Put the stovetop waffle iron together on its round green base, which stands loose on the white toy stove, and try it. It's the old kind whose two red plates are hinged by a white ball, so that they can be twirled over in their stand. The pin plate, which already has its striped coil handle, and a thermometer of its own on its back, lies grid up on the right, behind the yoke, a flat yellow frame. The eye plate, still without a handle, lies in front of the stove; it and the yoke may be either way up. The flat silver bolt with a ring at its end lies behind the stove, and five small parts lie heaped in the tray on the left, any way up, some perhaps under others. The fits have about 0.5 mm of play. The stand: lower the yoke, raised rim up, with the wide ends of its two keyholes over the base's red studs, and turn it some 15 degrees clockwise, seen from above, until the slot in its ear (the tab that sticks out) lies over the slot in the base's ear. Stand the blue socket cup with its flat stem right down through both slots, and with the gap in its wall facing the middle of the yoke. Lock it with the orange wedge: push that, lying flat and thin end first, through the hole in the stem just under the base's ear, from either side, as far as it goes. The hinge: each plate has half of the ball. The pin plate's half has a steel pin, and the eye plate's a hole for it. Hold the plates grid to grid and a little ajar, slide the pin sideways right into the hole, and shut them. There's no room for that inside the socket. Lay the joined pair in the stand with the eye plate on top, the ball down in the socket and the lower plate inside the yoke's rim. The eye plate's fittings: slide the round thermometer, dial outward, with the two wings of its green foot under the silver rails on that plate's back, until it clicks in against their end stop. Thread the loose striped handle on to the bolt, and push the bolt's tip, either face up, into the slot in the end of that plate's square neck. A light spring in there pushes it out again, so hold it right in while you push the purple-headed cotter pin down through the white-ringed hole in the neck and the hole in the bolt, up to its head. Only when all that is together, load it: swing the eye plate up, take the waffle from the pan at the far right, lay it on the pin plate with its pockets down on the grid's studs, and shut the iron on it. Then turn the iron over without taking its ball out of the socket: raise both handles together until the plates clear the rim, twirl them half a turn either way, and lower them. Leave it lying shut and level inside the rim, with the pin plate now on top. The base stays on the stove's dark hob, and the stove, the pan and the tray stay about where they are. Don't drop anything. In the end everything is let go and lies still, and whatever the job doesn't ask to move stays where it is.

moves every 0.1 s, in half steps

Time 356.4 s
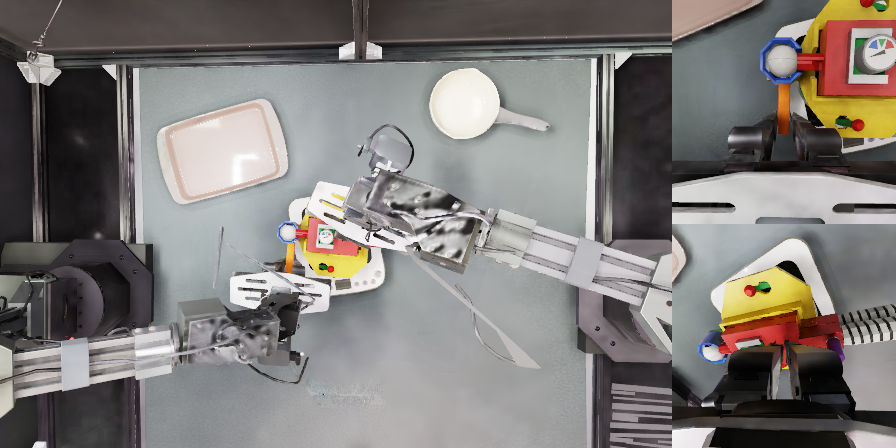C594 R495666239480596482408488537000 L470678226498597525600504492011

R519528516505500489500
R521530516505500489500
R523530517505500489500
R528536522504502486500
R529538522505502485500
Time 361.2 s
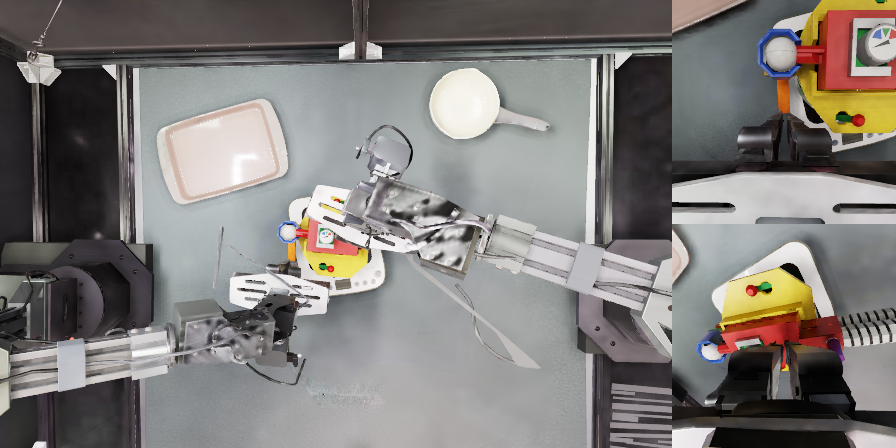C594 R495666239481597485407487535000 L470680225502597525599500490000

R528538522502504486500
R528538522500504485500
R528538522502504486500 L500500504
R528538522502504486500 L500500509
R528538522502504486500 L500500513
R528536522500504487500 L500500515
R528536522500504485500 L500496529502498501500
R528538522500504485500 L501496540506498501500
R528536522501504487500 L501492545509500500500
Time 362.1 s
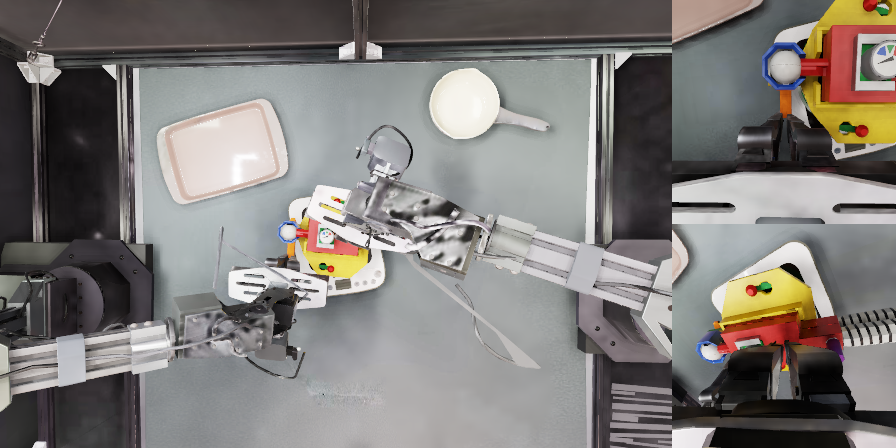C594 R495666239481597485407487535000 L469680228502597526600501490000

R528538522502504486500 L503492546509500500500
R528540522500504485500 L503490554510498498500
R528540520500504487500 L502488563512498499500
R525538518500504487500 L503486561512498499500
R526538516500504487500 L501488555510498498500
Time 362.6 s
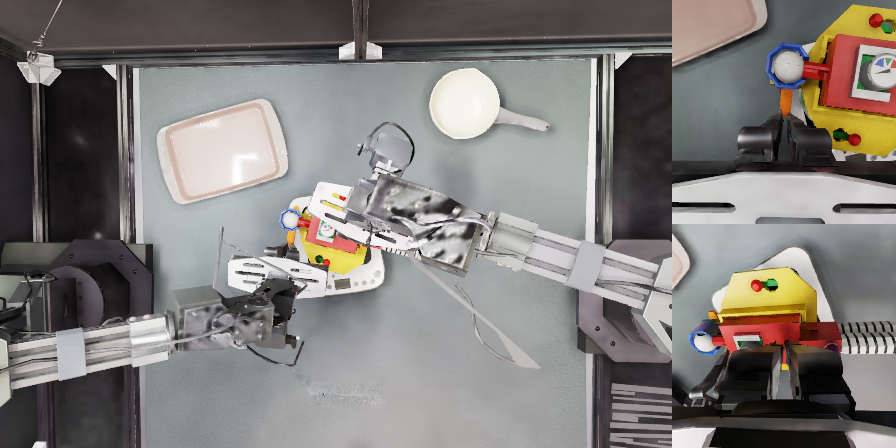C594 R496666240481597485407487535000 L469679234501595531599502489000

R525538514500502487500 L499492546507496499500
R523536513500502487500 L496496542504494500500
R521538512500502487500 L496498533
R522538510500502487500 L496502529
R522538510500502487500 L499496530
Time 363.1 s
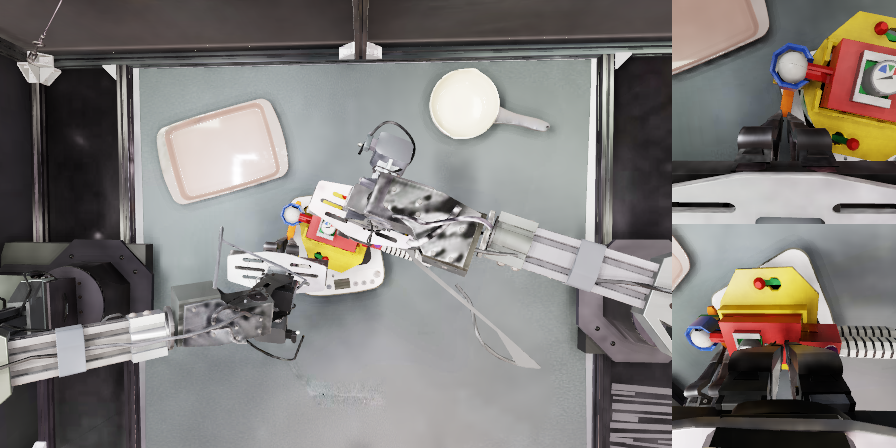C594 R496666240481597485407488535000 L469679236501595532599502489000

R522538510500502487500 L500494533
R522538510500502487500 L504492535505498498500
R522538510499502488500 L504488535505498498500
R522538510499502488500 L501492531
R520538509500502487500 L498496528503494499500
R520538509499502488500 L499498526
R520538509499502488500 L497500525500494500500
R522538510500504487500 L499496526
R520538509499502488500 L500496529503496499500
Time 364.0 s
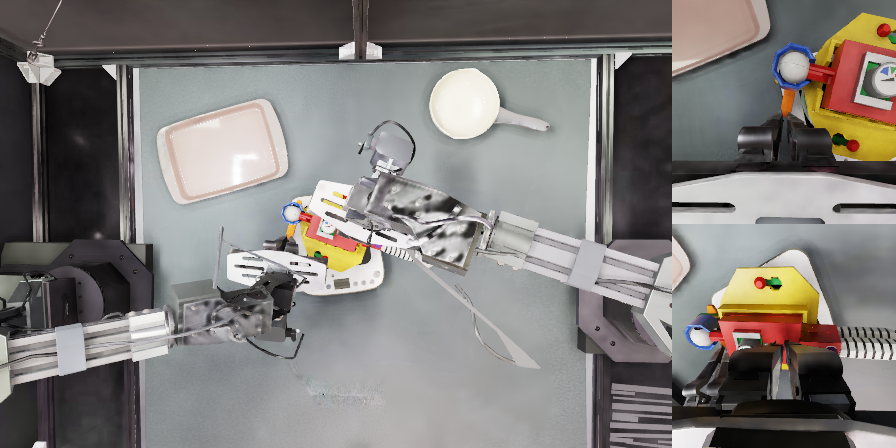C594 R496666240481597486407488535000 L469679236501595532599502490000

R521536512501502489500 L500496529
R520538509500502487500 L501494527
R523538508500502487500 L501494527
R522538510500502487500 L502494529
R520536509499502488500 L501496527
R521538507499502488500 L501494527
R522538510499502488500 L501496527
R522538510499504488500 L501494527
R520538509500502487500 L501494527
R521538507500502487500 L501494527
R522538510500504487500 L501494527
R522538510499502488500 L501496527
R522538510499502488500 L501494527
R521536507499502488500 L501496527
R522538510500502487500 L501494527
R522538510500504487500 L502494525
R520538509500502487500 L502494521
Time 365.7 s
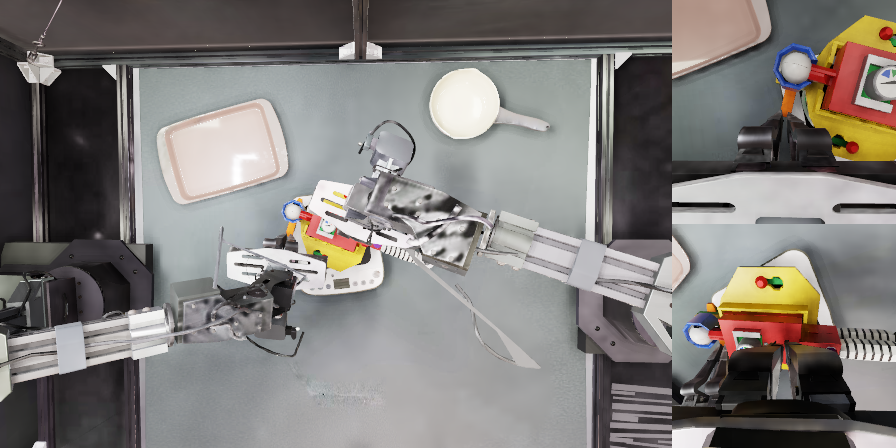C594 R496666240481597486407487535000 L469679237501595533599502490000

R520536509499502488500 L502496521
R521538507499502488500 L502496521
R520536509499502488500 L502496519
R520538509500502487500 L502496519
R520536509499502488500 L502494519
R512520503499500493500 L496496498
R501502498501500498500 L492494479500500500500
R501492498 L487486470
R504486502 L488476464
R504486520496506498500 L487460457
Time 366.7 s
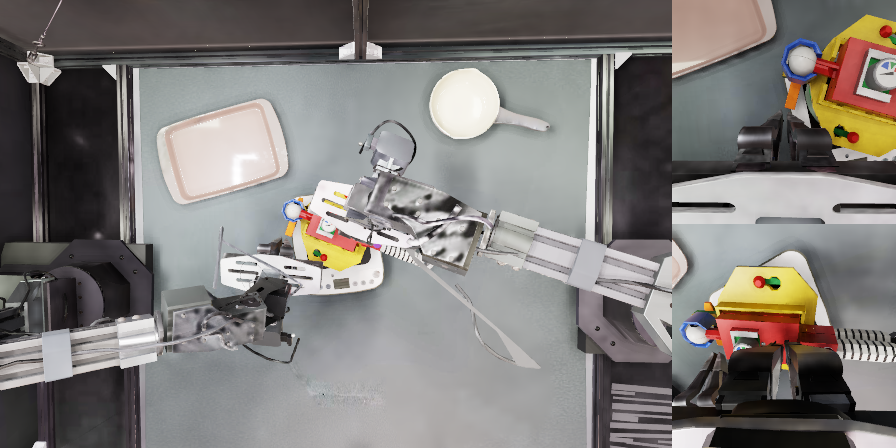C594 R497666240483597485407489535000 L467675235501594534600502491000

R499486539492512503500 L487446457
R486488560490514507500 L486440454
R476490575492516507500 L491436454
R466496573495514506500 L500456467
R455498563497510505500 L504478478
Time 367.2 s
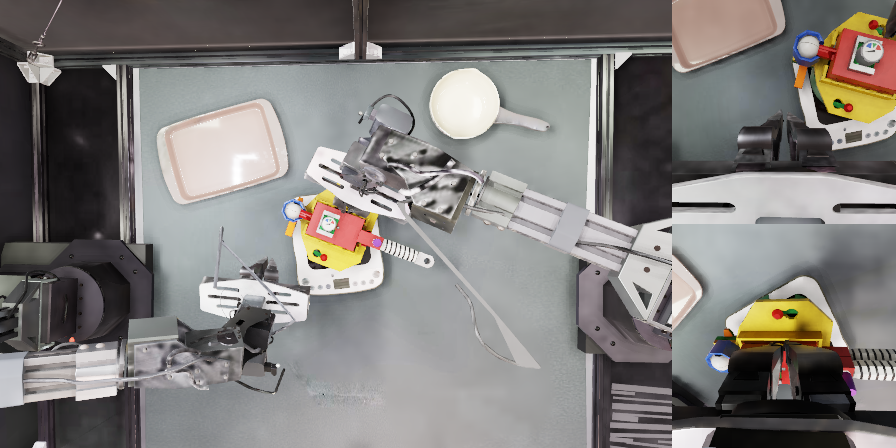C594 R494668250481596480410491542000 L463665228500594534599504490000

R453504544499506506500 L506492487
R456510533500504504500 L508494488
R467510520500504504500 L509496491
R475510511500504504500 L509494491
R480496504502504505500 L506496492
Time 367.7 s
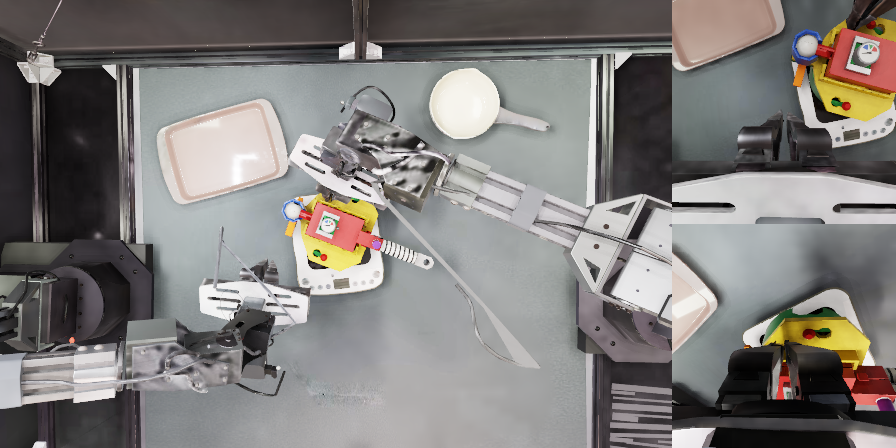C594 R488673254480596479410491543000 L464664227500594533599503490000

R484494497502504505500 L505496494
R483492484500502504500 L503498497
R483492470498500504500
R483492457495498502500
R480488447495498502500
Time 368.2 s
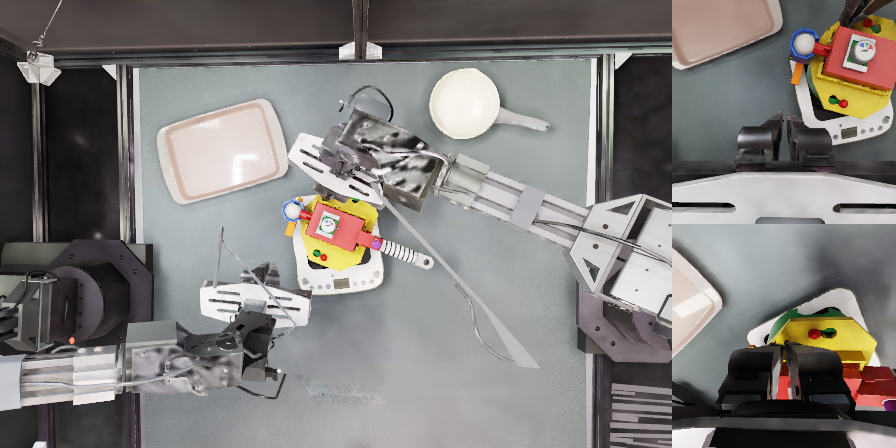C594 R487673254479596480411489544000 L464664227501594533599502490000

R480492442495496502500
R481492436495494502500
R481490432495494502500
R479488426495492502500
R480488425495492502500
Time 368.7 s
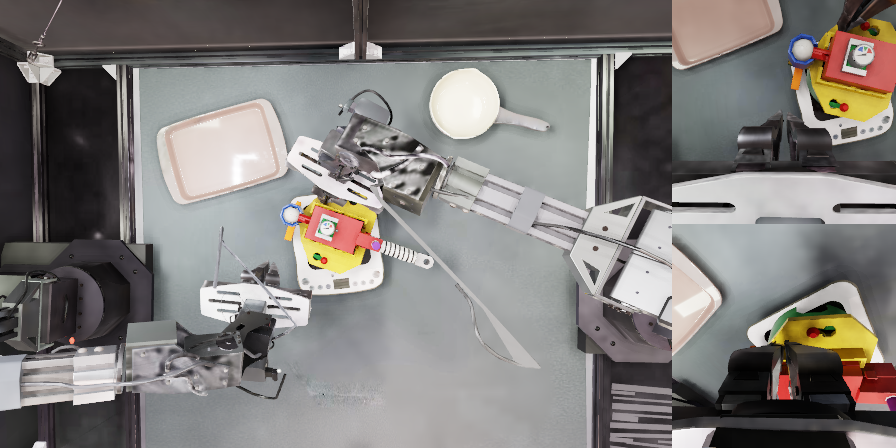C594 R486673252478595479411489544000 L464664227501594533599502490000

R482490424495494502500
R485488433497494501500
R487490437497494501500
R487490437496494500500
R488490440496494500500
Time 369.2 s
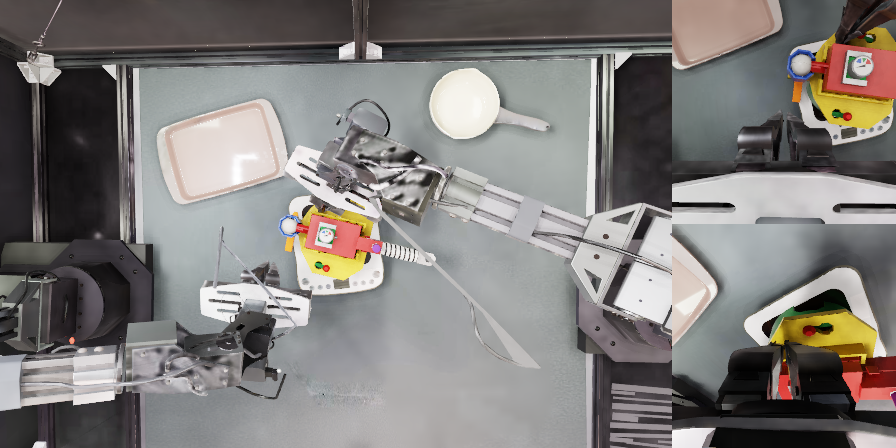C594 R485673249477595479411488545000 L464664227501594533599502490000

R488488444496494500500
R489490447497494501500
R489488447497492501500
R489488448497492501500
R489488447496492498500
R490488449496494498500
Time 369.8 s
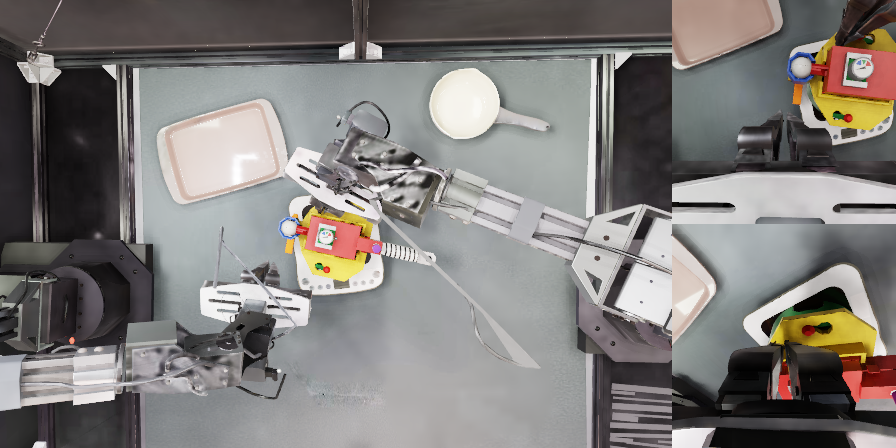C594 R485673249477595479411489545000 L464664227501594533599502490000

R489490447496492498500
R488490450497494501500
R491490463
R493490477
R496492489
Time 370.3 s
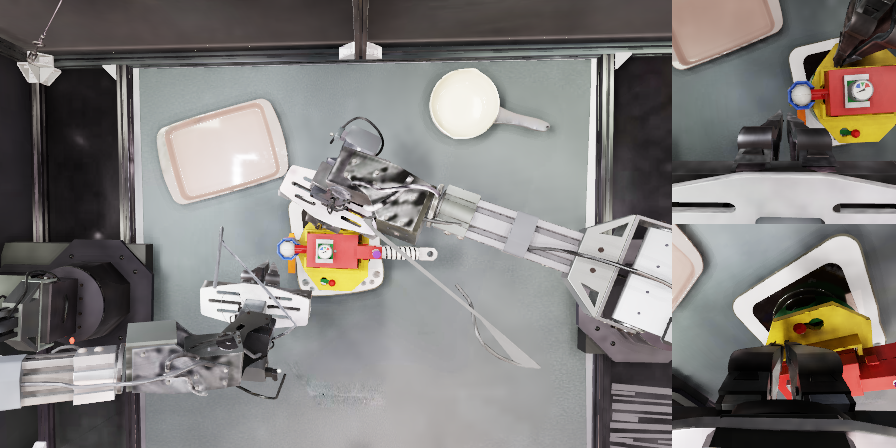C594 R484673242478595477410490542000 L464664227501594533599502490000

R498492495
R500492500
R499492502
R499492502
R499492502
R499494502
R499494502
R498494504
R498494504
R499494502
R498494504
hold
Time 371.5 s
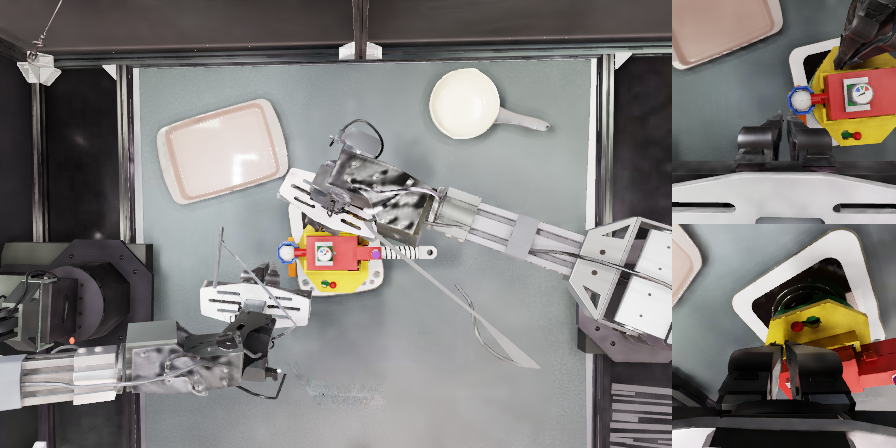C594 R484672242478595476410490542000 L464664227501594533599503490000

hold
hold
R500488513 L516500483498496499500
R500476524 L536500466495494497500
R507460538 L552504449492492498500
R512450554 L558506441492492498500
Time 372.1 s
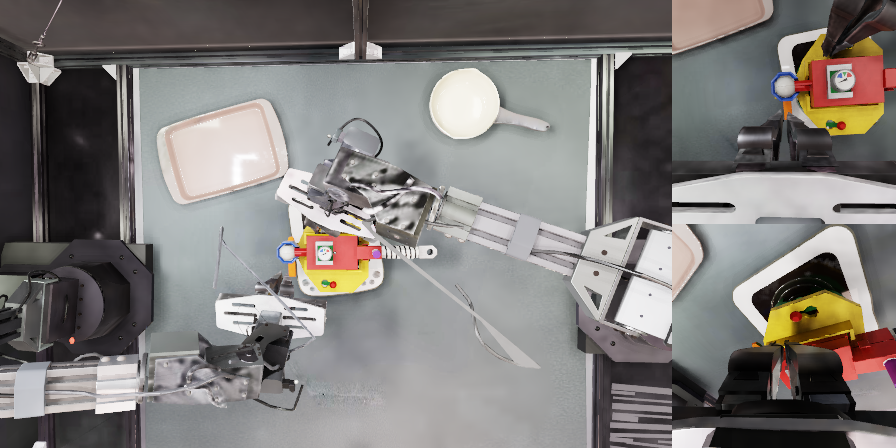C594 R484668241480595475409491540000 L471665221500595531600501494000

R519442568 L557512443492492498500
R526436582 L557520443492492498500
R520456571502506501500 L539514463494494499500
R521454569 L537524473494496499500
R524452568 L541534477495494497500
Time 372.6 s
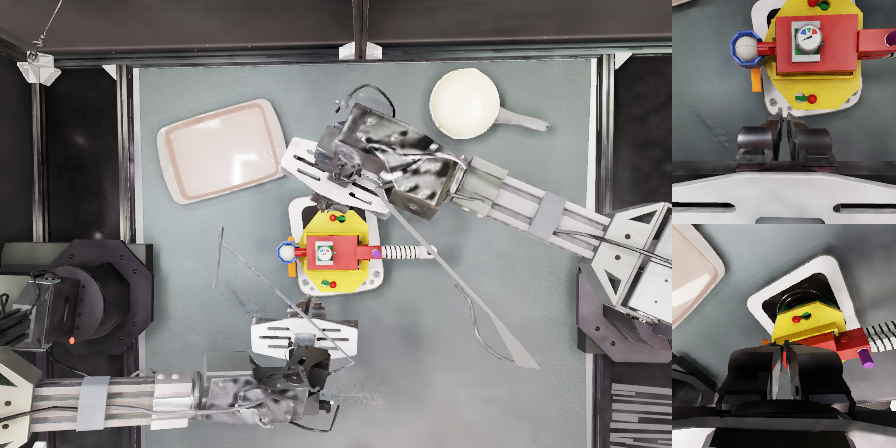C594 R488657250480595474409492540000 L481670212499596526600501499000

R519460559 L533530482496496498500
R514478551504506502500 L522528495
R507490536504504502500 L518530504
R505494531 L515524507
R504496530 L510508516
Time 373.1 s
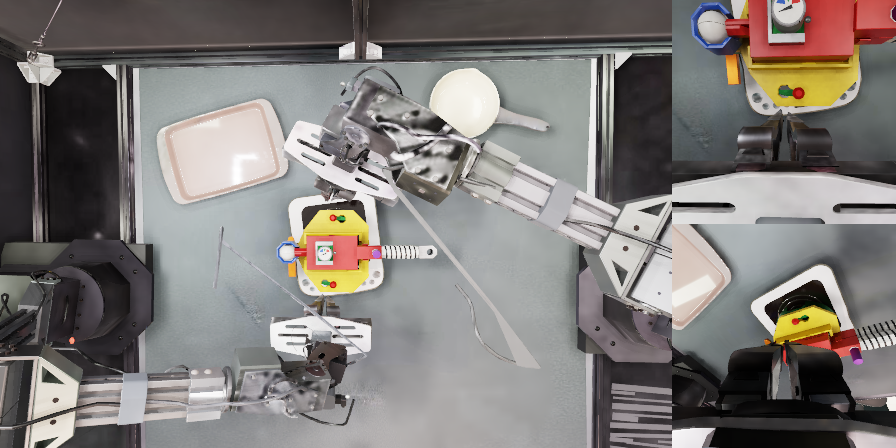C594 R489653253480595474409492540000 L485677211499597525600501499000

R504498530503504503500 L507498523
R504500528 L504494528
R503498523 L504494528498502499500
R504500515 L503494521
R502500510 L502494519
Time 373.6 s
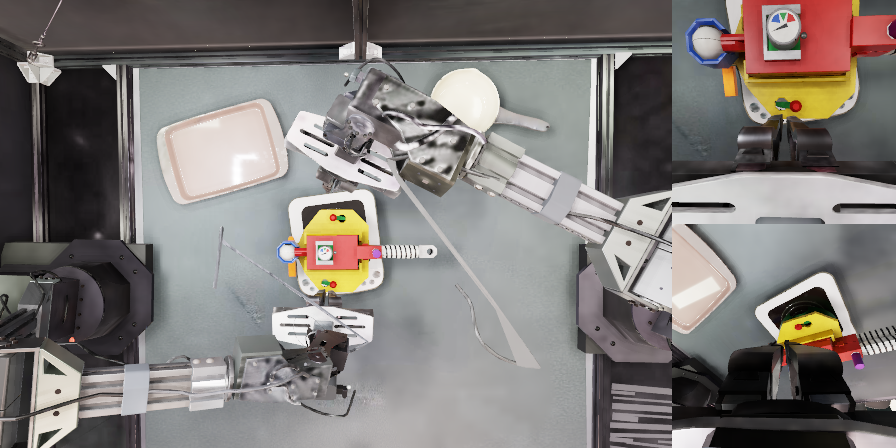C594 R490653256478595475410490542000 L485678214499597525600501498000

L503492523500502500500
L503492526
L503492532
L505494537500500500500
L504492539
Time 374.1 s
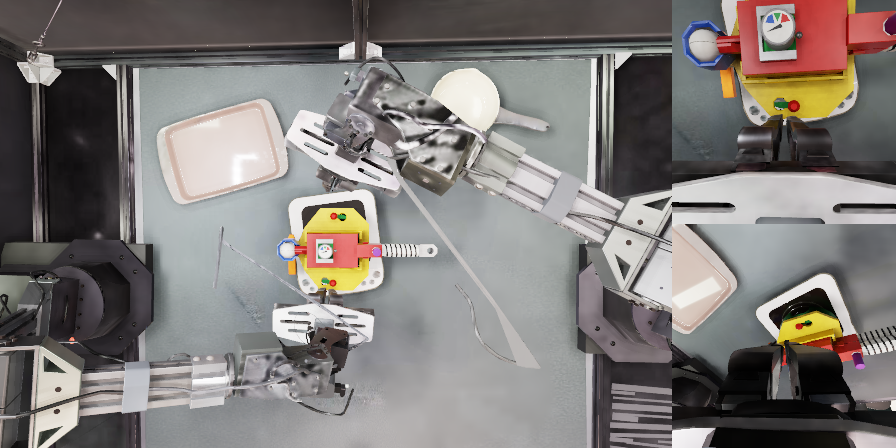C594 R490653257478595476410490542000 L486678215499597524600502494000

L503494537
L504492530
L502494525
L503494523
L503494523
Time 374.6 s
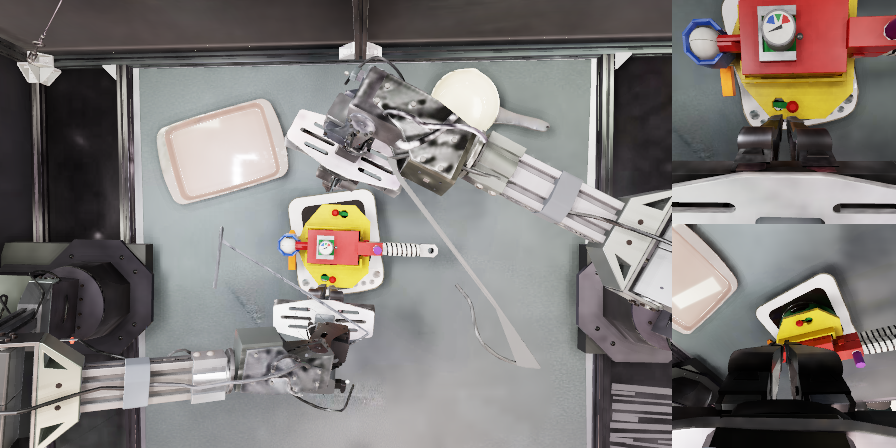C594 R490653257478595476410490542000 L486677217499597524600503494000

L503494523
L503494521
L500494513
L501494507
L499498502
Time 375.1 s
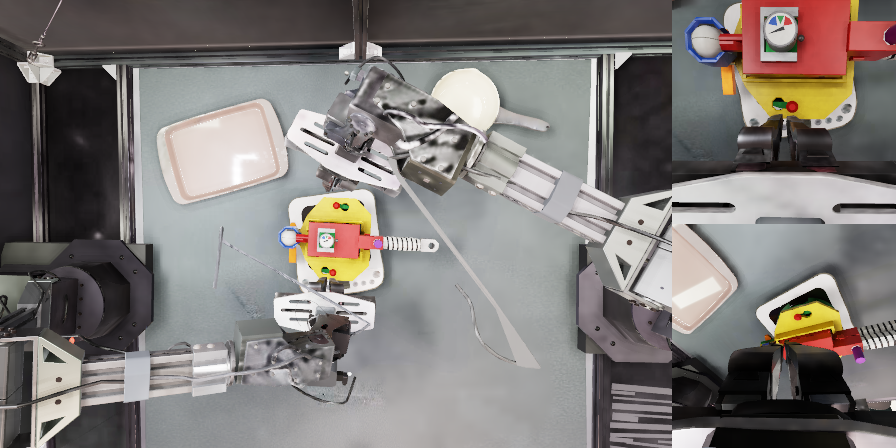C594 R490653257478595476410490542000 L486677219499597524600502496000

L500498500
L502496501
hold
L500496500
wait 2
R500488500504492502514 L500482487501500498514
R500474504508484506510 L499466473501500498505
R502468510513474510512 L512452468498488495506
R501472512515468511506 L524448463494476493500
R501478516516464512509 L532456469494468493509
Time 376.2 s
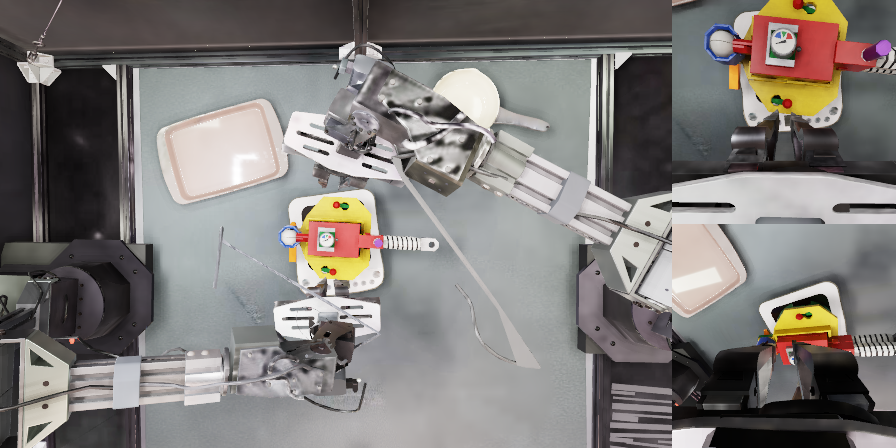C594 R490649258477595478404482524015 L488669219499597525600499507009

R501482518516464512506 L534462474492462494506
R502486519516464512507 L533474480491460496507
R502488521517464510505 L534484489493458497500
R502490521519464511507 L533488491492458498506
R502492521519462511505 L532488493492460498500
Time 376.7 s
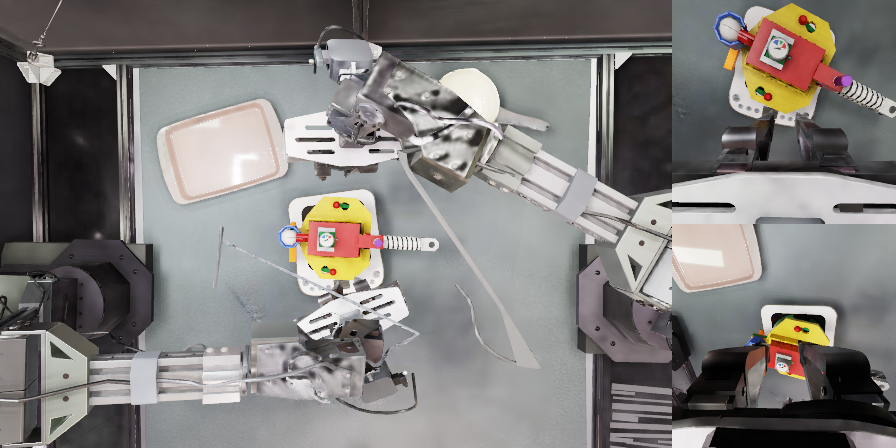C594 R491647262475595483404473491026 L496661221497598521591494540019

R501494518517462510507 L531490495492460498505
R502496521518464508505 L532490493491460496500
R501496522518464508507 L532492497491458496505
R499496522518464508505 L532492497492458498500
R499496522518462508506 L530494496492458498506
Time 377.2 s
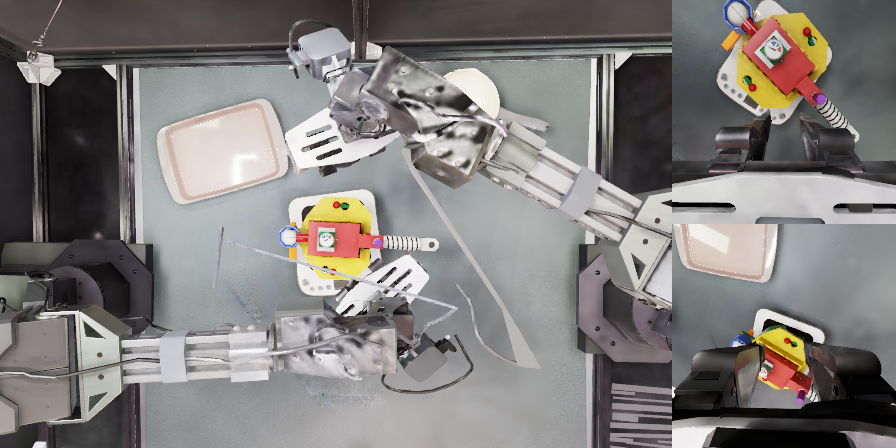C594 R492647266474596488414471458036 L503656226494599516571493570027

R499496522518462508500 L528496497492460498500
R499498522518462508506 L527498499492460498506
R498498523519464507505 L526498501491460500500
R496500522519464507507 L525500503491460500506
R497502521517462506505 L525500503492460498500
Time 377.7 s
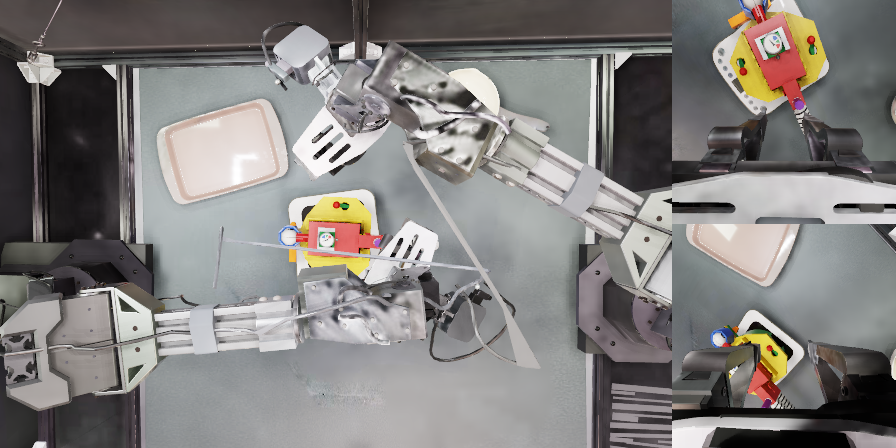C594 R492647271473596493433475430045 L508654232492599510542495590036

R497502521517462506506 L524504505492460498500
R498504523518462504505 L522506504491460500500
R498508523518464504507 L520516505492460503500
R496510522518462504505 L520524505492462503500
R496514522516466503500 L516540494492476503500
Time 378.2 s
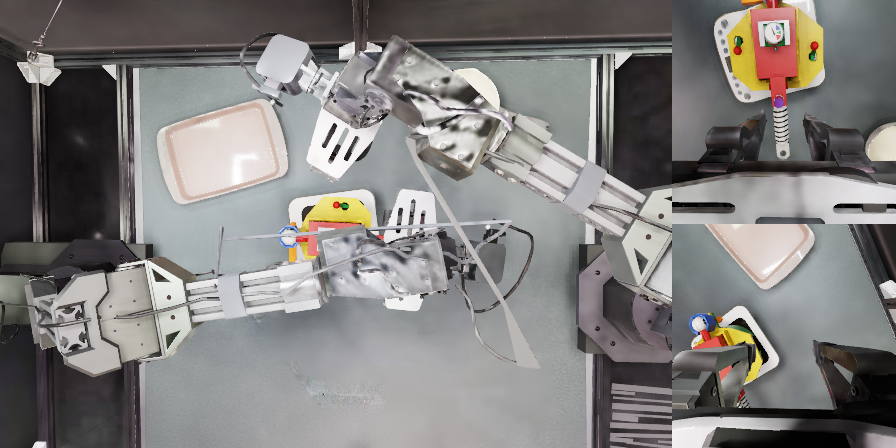C594 R492647275471596497459485410053 L511656239489599503510498599037

R498518519513470500500 L511552485495488502500
R498518514510476498500 L512552475
R497524516512472499500 L507538470
R498530519513466500500 L503524469496502505500
R498536519510472498500 L502516468496502505500
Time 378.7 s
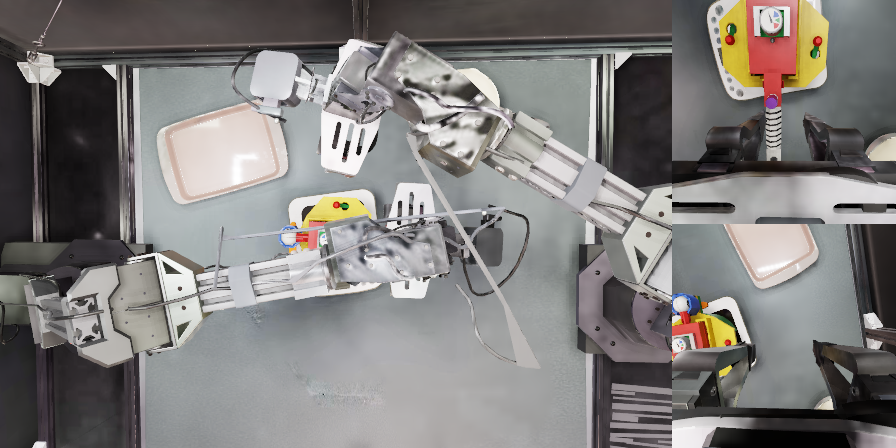C594 R491648279469595501483495402053 L512662240489599502505498600037

R499540513506482496500 L503514469
R498540508503488495500 L507508470
R499542506503490495500 L507508470
R500542504503490495500 L505504476
R499542506503490495500 L506500478
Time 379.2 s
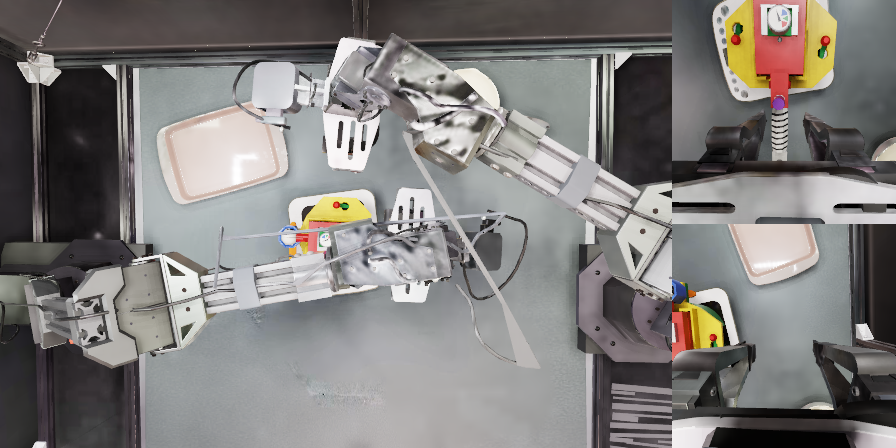C594 R491651281470595503493501400053 L512663238488599501505500600037

R501538503500492496500 L504500486
R500532500 L500500496
R500526500
R499526497
R499526497
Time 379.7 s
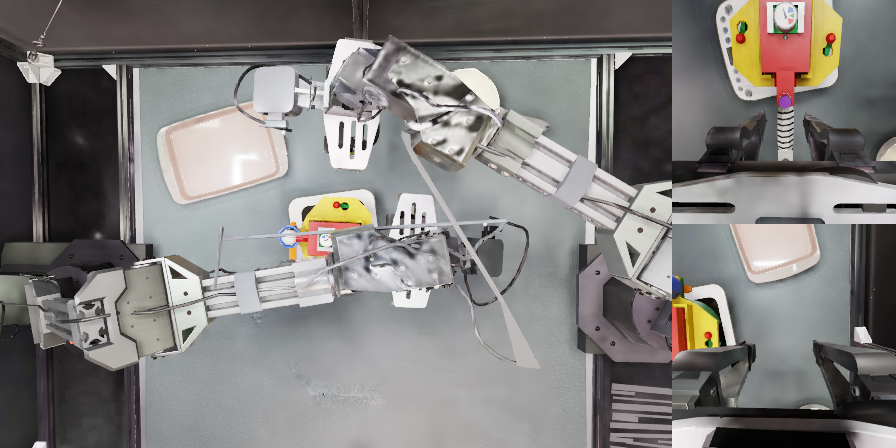C594 R491652282470596503496502400053 L512663237488599501506500600037

R499526497
R501518498
R502510501
R500504500
hold
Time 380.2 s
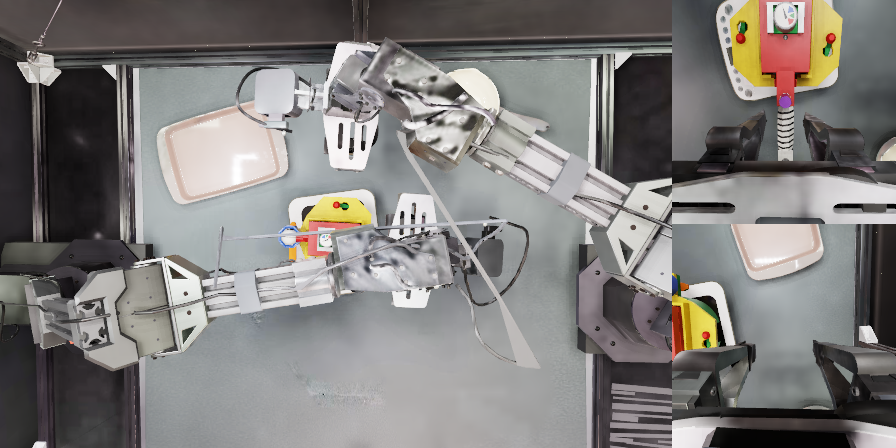C594 R491655281472596502496501400053 L512663237488599501506500600037

hold
hold
hold
L500510500
L501516503
L501518503
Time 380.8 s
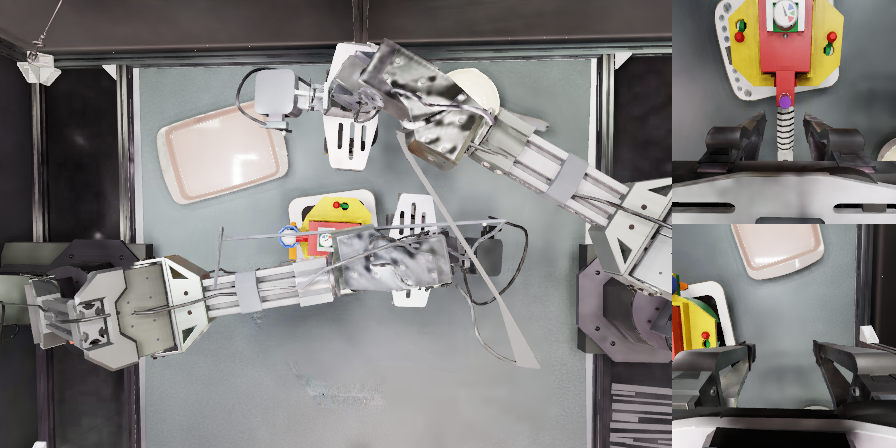C594 R491655281472596501496500400053 L513664237488599501506500600037

L499514502
L499516502
L499518502500498500500
L499520502
L498518504
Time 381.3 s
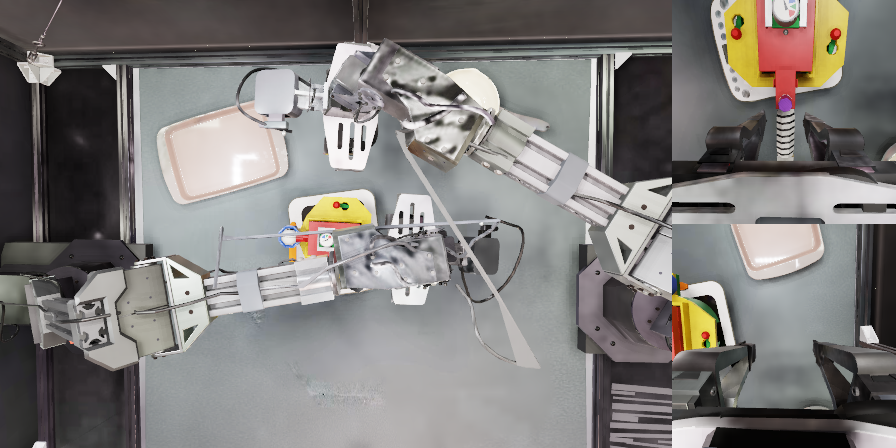C594 R491655281472596501496500400053 L513667237488599501505500600037

L499512502
L497506501
L498504504499498502495
L499502502499500502495
L498502504500500500490
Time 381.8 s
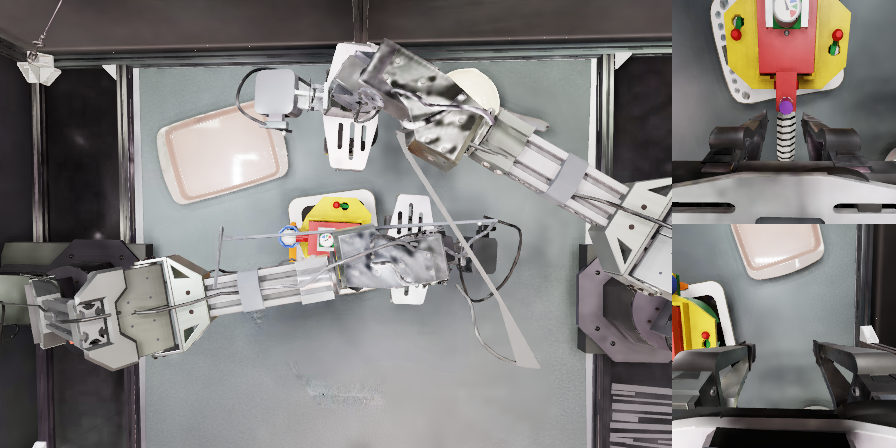C594 R491655281472596501496500400053 L512668237488599501505500600031

L503500503500500500490
L501502503500500500490
L500502504500500500490
L501500503500500500490
L500500500500500500491
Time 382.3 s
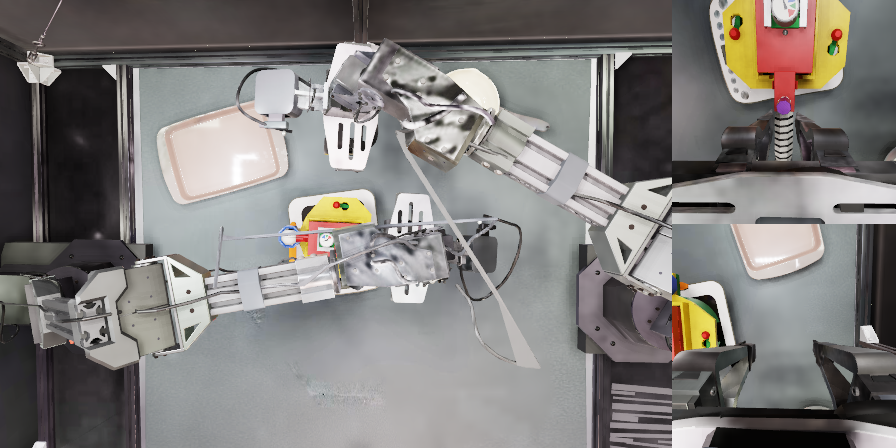C594 R491655281472596501496500400053 L512669237488599501505500600019

L502500501500500500495
L500502500500500500495
L500500500500500500495
L500500500500500500505
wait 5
L500490500500500491500
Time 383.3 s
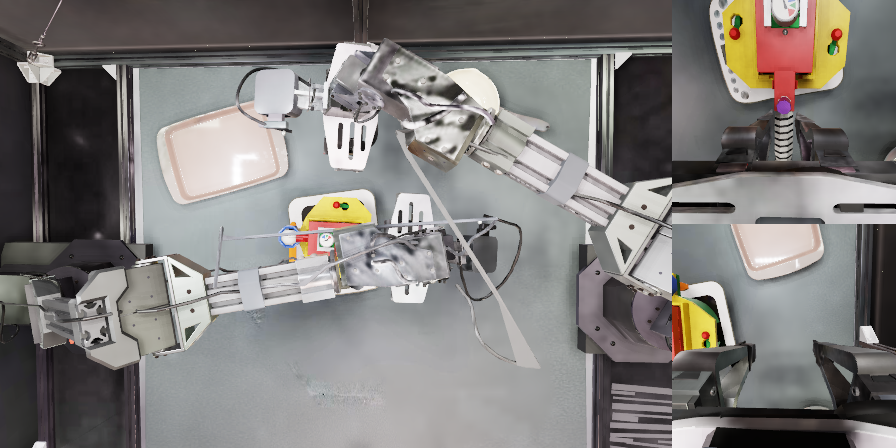C594 R491655281472596502496500400053 L512669237488599501505500600019

L500478500499500484500
L495452502498500471500
L491434500499500460500
L486420502499500453500
L479418502498500451500
